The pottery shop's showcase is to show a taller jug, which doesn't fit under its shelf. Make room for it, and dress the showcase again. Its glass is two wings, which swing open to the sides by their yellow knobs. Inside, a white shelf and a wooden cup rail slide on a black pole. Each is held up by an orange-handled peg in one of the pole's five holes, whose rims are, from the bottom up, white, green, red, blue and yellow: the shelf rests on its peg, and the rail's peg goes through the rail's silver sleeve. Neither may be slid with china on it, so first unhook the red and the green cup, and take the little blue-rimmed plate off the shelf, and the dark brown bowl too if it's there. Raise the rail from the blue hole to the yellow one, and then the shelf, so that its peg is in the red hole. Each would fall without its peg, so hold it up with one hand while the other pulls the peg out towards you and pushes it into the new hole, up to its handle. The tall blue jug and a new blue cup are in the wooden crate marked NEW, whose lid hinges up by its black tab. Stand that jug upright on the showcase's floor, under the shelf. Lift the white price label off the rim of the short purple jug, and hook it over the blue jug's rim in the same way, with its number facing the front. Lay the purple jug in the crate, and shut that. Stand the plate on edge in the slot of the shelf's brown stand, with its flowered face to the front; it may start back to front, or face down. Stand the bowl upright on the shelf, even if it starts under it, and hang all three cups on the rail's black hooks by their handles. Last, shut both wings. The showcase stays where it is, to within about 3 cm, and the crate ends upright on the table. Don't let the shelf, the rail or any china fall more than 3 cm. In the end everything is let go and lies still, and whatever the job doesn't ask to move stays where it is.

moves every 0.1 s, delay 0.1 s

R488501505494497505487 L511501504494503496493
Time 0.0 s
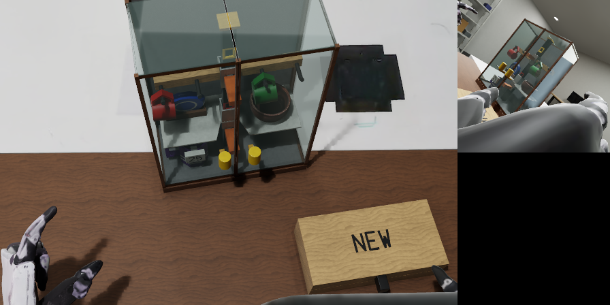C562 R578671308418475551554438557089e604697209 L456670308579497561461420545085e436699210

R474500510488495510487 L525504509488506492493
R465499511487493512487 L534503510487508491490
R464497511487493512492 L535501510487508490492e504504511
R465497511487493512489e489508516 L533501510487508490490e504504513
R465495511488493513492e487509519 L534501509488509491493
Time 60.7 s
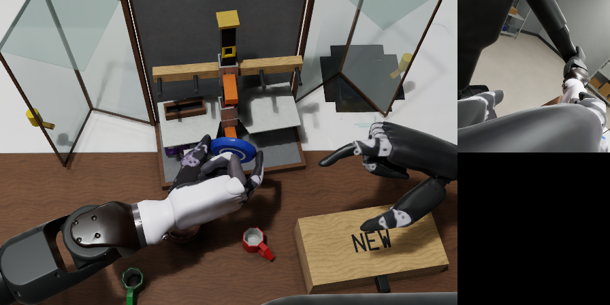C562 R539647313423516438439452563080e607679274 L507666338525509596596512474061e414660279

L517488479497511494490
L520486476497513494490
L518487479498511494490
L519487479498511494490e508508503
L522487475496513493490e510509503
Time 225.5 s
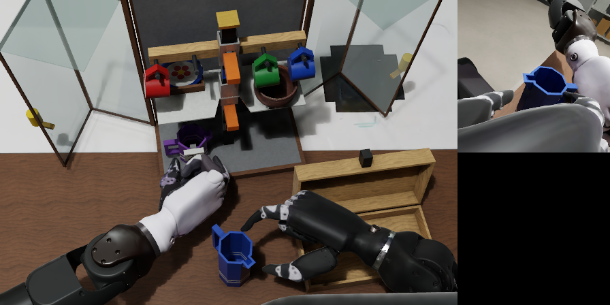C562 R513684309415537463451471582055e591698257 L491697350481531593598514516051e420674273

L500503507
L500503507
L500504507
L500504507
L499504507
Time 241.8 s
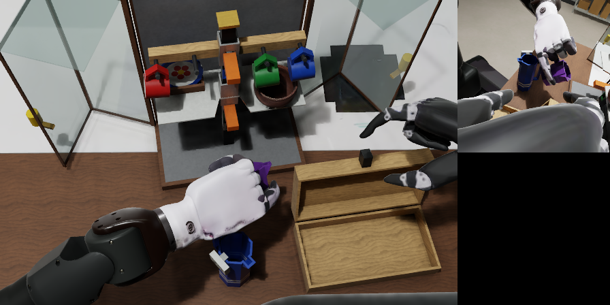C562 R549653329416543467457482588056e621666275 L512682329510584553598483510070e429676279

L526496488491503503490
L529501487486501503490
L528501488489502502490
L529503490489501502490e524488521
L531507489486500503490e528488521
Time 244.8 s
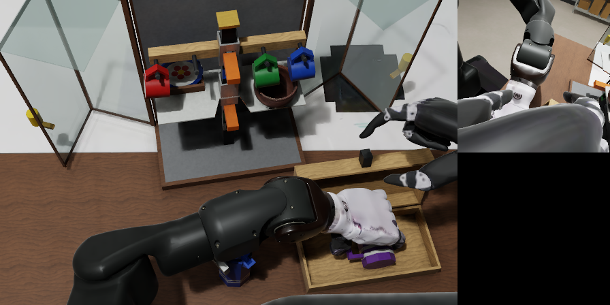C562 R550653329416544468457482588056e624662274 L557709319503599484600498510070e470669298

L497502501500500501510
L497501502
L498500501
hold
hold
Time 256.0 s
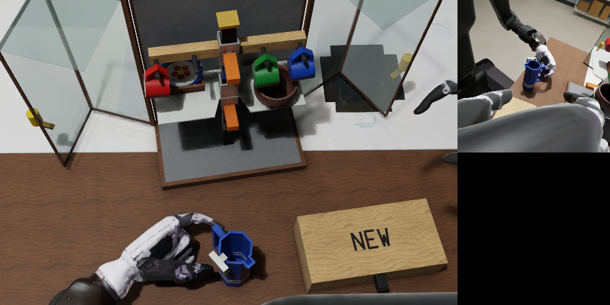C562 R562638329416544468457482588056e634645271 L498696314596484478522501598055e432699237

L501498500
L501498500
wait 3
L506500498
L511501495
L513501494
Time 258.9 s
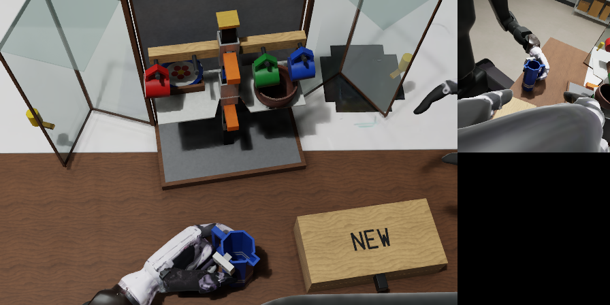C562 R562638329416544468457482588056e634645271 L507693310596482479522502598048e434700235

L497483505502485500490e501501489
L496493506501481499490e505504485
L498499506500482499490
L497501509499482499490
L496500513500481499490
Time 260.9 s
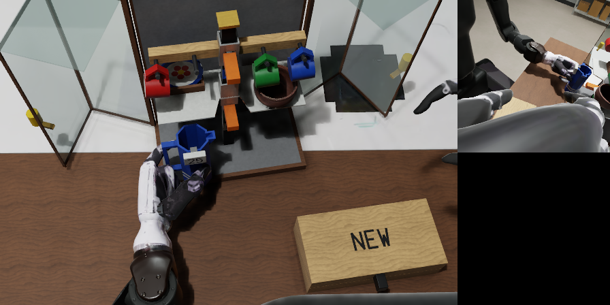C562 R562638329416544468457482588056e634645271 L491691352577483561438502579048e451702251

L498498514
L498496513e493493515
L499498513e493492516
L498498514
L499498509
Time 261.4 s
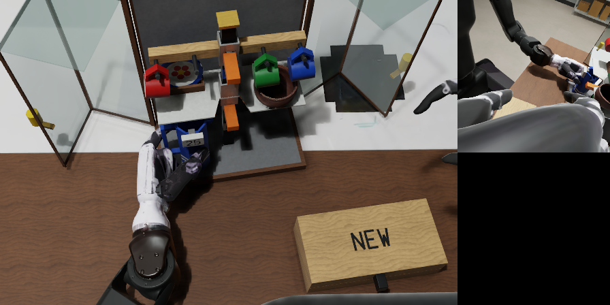C562 R562638329416544468457482588056e634645271 L489691359577482561438502578048e450700257

L500500507
L499502507
L499503507
L500503507e497496508
L500503507e497495508
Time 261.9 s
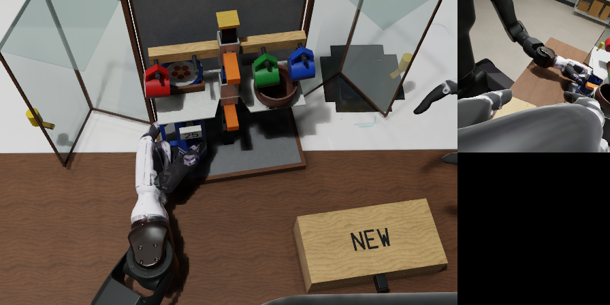C562 R562638329416544468457482588056e634645271 L489692362577482561438502579048e450699260

L501501505
L500501502
hold
L500500500500500500530
L500500500500500500530
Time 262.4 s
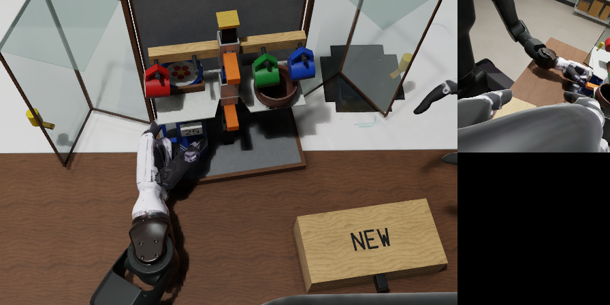C562 R562638329416544468457482588056e634645271 L489692363577482561438501579051e449698262

L500500500500500500516
L500501500499500500505
hold
hold
hold
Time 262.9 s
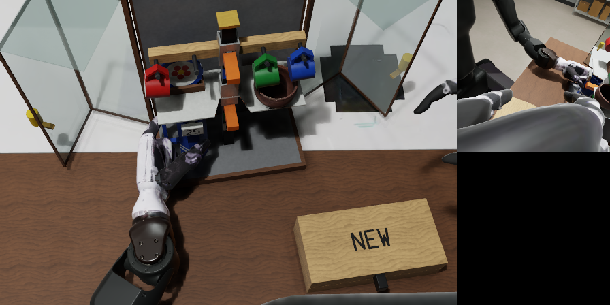C562 R562638329416544468457482588057e634645271 L489692363577482561438502579067e449698262

hold
hold
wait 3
L488498494
L475497487
L467498482502502500500
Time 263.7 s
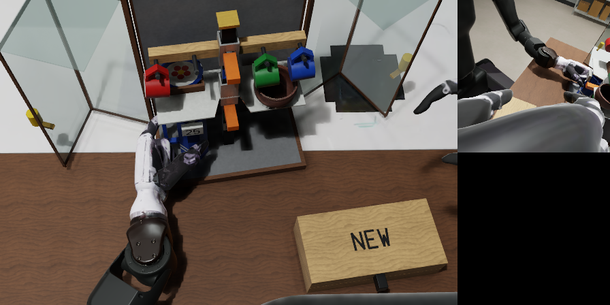C562 R562638329416544468457482588057e634645271 L486691361578482561439502579067e445697260

L464500481502503500500
L468500483
L468499483503503499500
L468498481504505498500
L463500481504505500500
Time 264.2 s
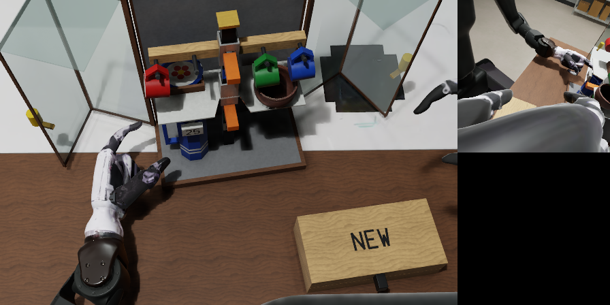C562 R562638329416544468457482588057e634645271 L471690352581478554444499583067e433696251

L473500486503503501500
L473501488503502501493
L469500486504503500493
L462502485504503500500
L471503489
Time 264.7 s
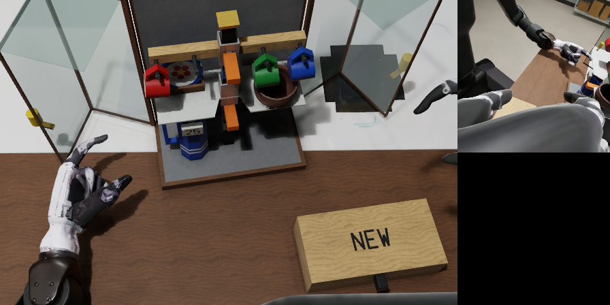C562 R562638329416544468457482588057e634645271 L457689345585473546451493587066e423692243

Re502495499 L471502492502502502488
Re502495499 L468499493504504501488e494498491
L459499494504503502495e496499493
L469500496503501501500
R505508511499502504500 L472498502502502502486
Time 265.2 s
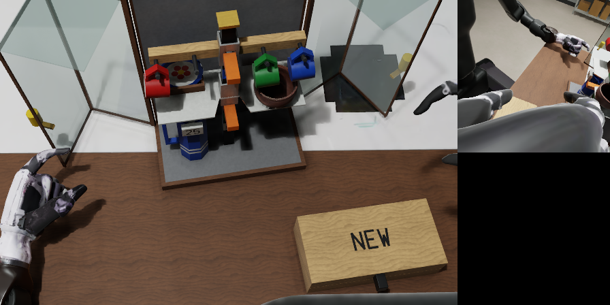C562 R562639329416544467456483588057e634645271 L443689342588473540456488589055e418690241

R510518521497504509500 L469494508502505503486
R514525527494506511500 L462491513502505504500e496491521
R508521517494504508500 L472491511502502503500e503498517
R507518518495504508500 L479491520500501501500
R508519523496504510500 L485494527497505502500
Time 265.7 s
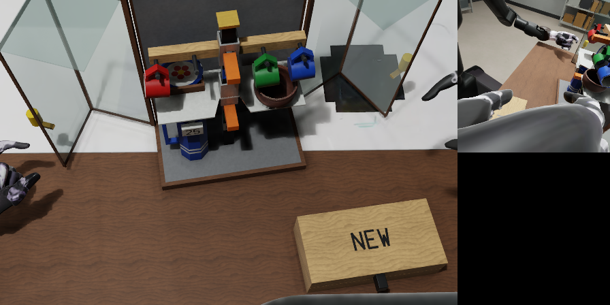C562 R568646339409532472465482592057e631651272 L429686346591476533463485592040e416685248

R510523528494506511500 L482492534496506504500
R506518518495504508500 L487489525498503503500
R506517517495504508493 L497489523499501502500e506491527
R508519523495506510493 L507495522497503502500e510493526
R508522526493507510500 L508495523497502501500
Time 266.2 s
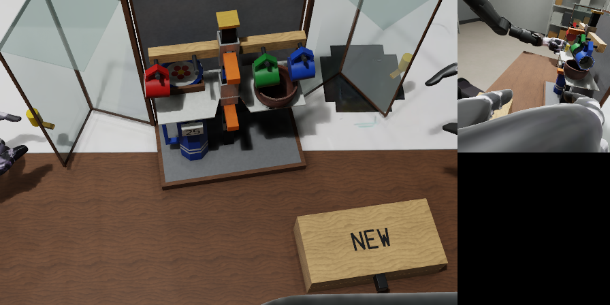C562 R573655351403515480478485596055e625657276 L425685357595483528470490595040e416679261

R507522526492507511494 L515492517
R507521526492507512494e475513517 L520494510
R505517521494505510500e477511515 L520499505
R503517522493507511500 L513502501
R506519525491509512495 L505503499
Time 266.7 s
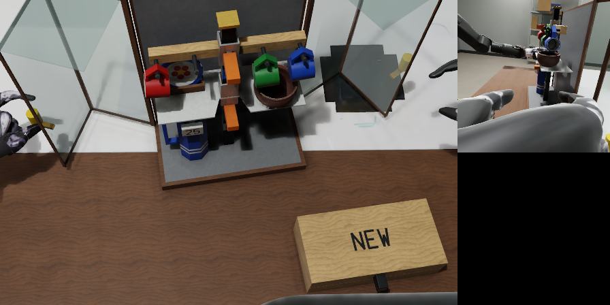C562 R578665364400495491492496600049e615662282 L430681363595483527471490595040e418678266

R503513516494506508495 L502504499
R501511515493506509494 L502503499499501500472e506504501
R504513519491508512500 L503503499499501500472e506505501
R504517521488510513500 L502500500500500499491
R501516519488510513500 L501502500
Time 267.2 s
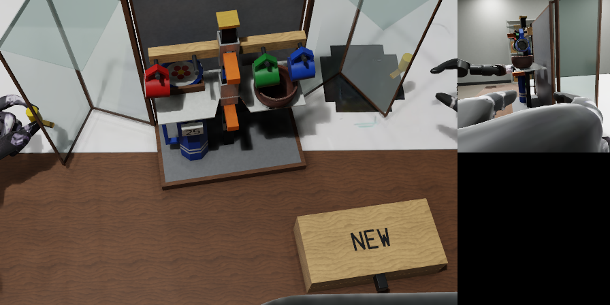C562 R582673373403477509506513599040e608663288 L431682363595484527471490595017e419680264

R500510516490509511500 L508501486500498500500
R500508514490508509500 L514501473500495500500
R501507511492507508500 L518502465500496500500
R501506511492507508500 L522503465500496500506
R500506511491507509500 L525502466500495500500
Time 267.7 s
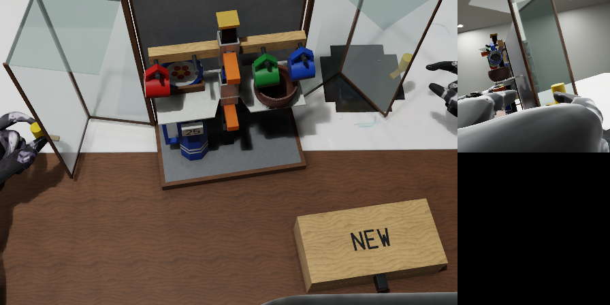C562 R583678380410465528517531594040e602664290 L435682353592484536462491592017e420687251

R499505510492506508500 L525502468500496500500
R494503510494505507500 L529502471500496500500
R489501512494505506500 L532502473500495500500
R487500512495504505500 L532501475500496500500
R485498510498502503500 L536501478500496500500
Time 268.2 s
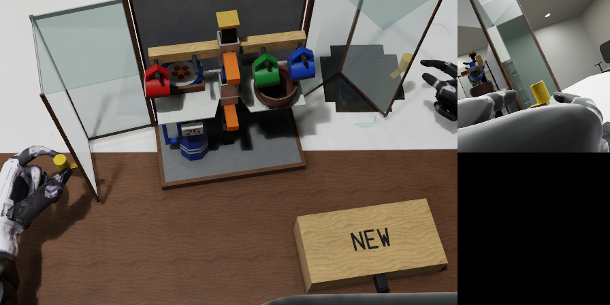C562 R581680386418460541521544587040e599665291 L447682340587484546452491587017e425695236

R484497510 L538501481500495500500
R484496509 L538501484500496500500e516509487
R490497506 L540501488501496500500e516508493
R496498503 L540501491502496501500
L537500494502496501500
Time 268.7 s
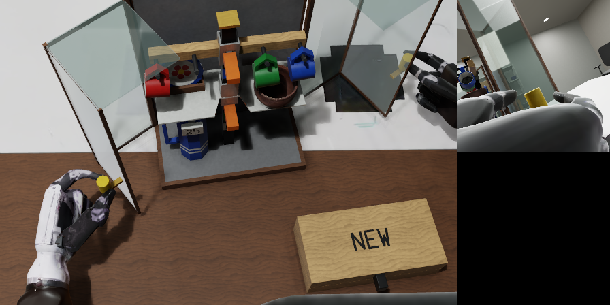C562 R576679389419458542521545587040e595663294 L464682333583482554444490582017e434700230

L523500497501497500500
R499499500500499499472 L516500500501497501500
R499499500500499499472 L514500502502496501500e506502506
R499500500500500500493 L516500502502497501500e505501507
R499500500500500500494 L514501502501498502500
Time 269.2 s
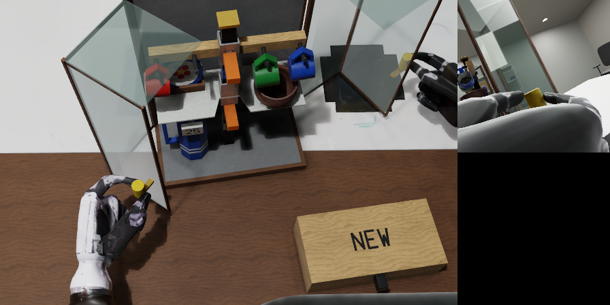C562 R576679389419458542522545586021e595663294 L475682333579480557440489579017e442703230

R500500499500500500494 L510500502501498502500
L508500502
L507500502501498502500
L507500502501498502500e500500505
L508500502501498502500e499499506
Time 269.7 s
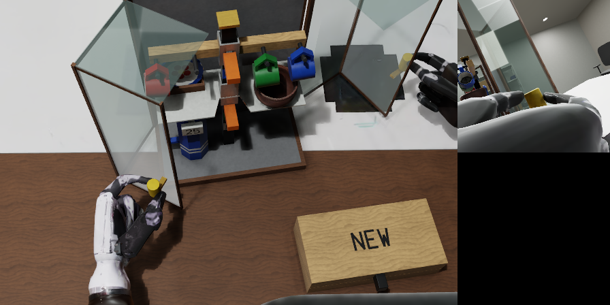C562 R576679389419459542522545587021e595663294 L479682333577480560437488577017e444704232

L507501501
L502500501
hold
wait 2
L514500505502496504500
L528500510503492506500
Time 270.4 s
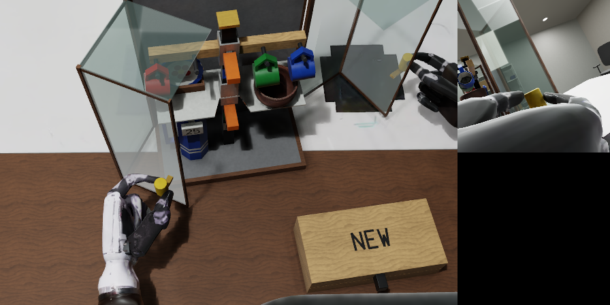C562 R576679389419459542522545587021e596665292 L482682334576481562435485575017e448705235

L535500512502492504500
R498501485502502498490 L534500516501492505500
R496501471504504495490 L533500519501491506500
R495502459506503495490 L531500520501490507500
R491503456506503495490 L524500517500492506500
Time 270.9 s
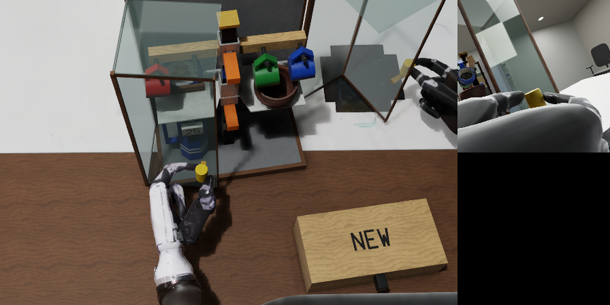C562 R576678382420462546530541586020e600675282 L498682341567486573426477563017e464706242

R487504457505503495490 L519500514500495504500
R485504461504503495504 L515500512500496504500
R481504464504502496500e512517465 L509500507500497503500
R477505465504502495500e513512468 L504500503e512500499
R475506466504500493500 L502500502e509500497
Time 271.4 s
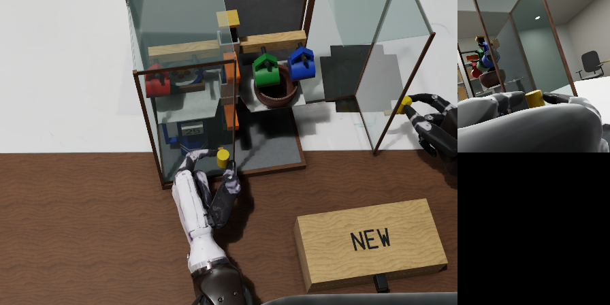C562 R571678365421464549540530586019e605688264 L502682345562488578423474558017e473705247

R471505468503500494500 L501500502500500501522
R467505470503500495500 L501500502500501501522
R466505472502500496500e504504485 L500500502500500500510
R462506475501498497500e504501492
R458506477500496497500
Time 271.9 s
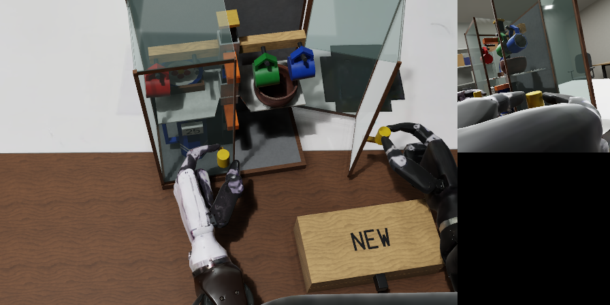C562 R558677352419468550546520587018e606692255 L503682346562489577423473558028e474705247

R461505480500498498500
R461505485e491504504 L500493499502500501500
R461505489e491501509 L500486498505500502500
R463505491 L500484498506500502500e502500500
R465505496499501499500 L492485495505504502500e490502496
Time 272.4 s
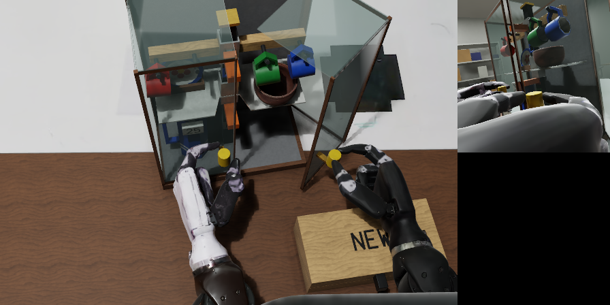C562 R540677344418468548544519588018e601694256 L504679345563488577424468557028e472705247

R463505500500503500500e476504515 L485488491504508501500
R463505501500504500500e477501517 L478491490504508501500
R463505505501504499500 L474495489503509501500
R463504509502506499500 L474496487502511501500
R465505510502506500500 L473496487502510502500
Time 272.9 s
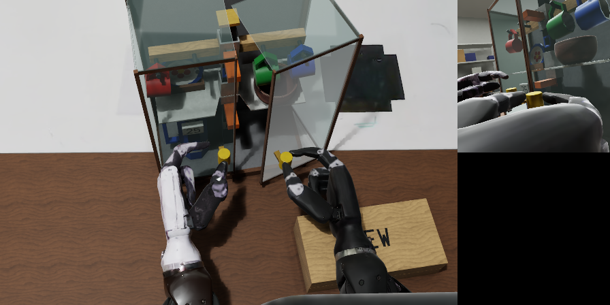C562 R522677344422466552550516585018e589696262 L497674340576484564435465568028e460705243

R470505510501505500500e467501512 L468495485503512502500
R473504509501505500500e471499511 L465494483503515501500e448491484
R483503506 L473497489502508502500e467493488
R493505503 L486500496
R496506502499499499522 L498500498
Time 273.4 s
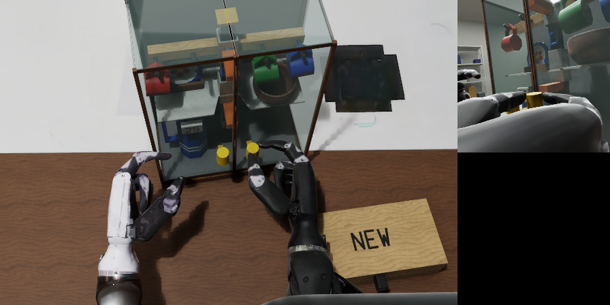C562 R513677347427463557557513581018e576697265 L485672335585484551447461576028e444703239

R496506502499499498522
R497505502499499498510
hold
hold
hold
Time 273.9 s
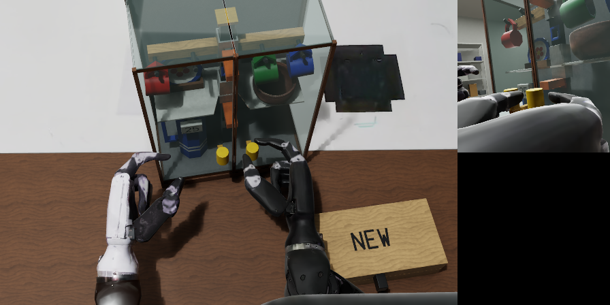C562 R512679348425465557556513582028e577697266 L485672335585483550447461576028e443703238

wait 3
R500492499501500500500
R500483498503500500500
R509479493505499501500
R519481489506499501500
R527488485505499500500
R527496485504498499500
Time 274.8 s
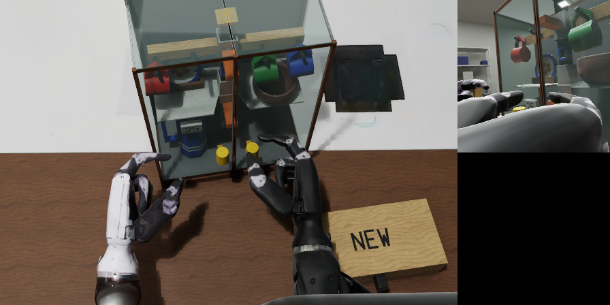C562 R516671343424461552553509584029e581696265 L485672335585483550447461576028e443703238

R525498487503498499500
R516500492e514502489
R513499493502500500500e510502490
R513499494
R512498493502500500500
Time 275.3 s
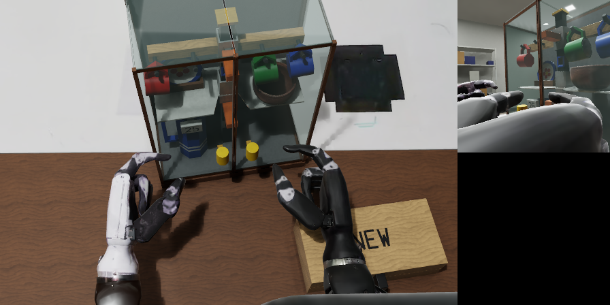C562 R523670339422459548550506586029e590697261 L485672335585483550447461576028e443703238

R512499495
R511499496
R510498496501500500500
R509498496
R510499496502500500500
